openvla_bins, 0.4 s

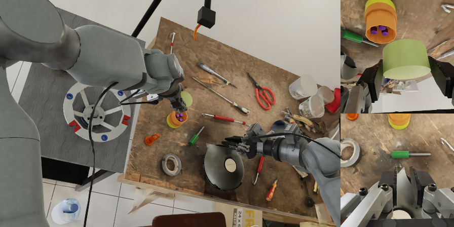R 180 90 997, -71 -6 70, 59 -60 55, 19. L 44 -43 1005, 30 18 94, -19 -95 25, 55. Camera 926, 44 -32 -84

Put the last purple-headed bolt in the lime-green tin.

128 128 128 128 128 128 48 135 144 134 126 131 133 36
